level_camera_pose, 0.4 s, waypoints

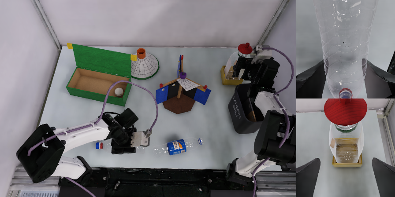R 434 793 636, 4 31 95, 100 1 -5, 90. L -120 955 323, 26 97 -1, -3 0 -100, 53. Camera 983, -1 86 51, 100 1 0
R608698409504531595600501495090 L470739331526597499497500400053

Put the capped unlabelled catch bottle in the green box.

R593688387486542590599501515091 L470739331526597499497500400012
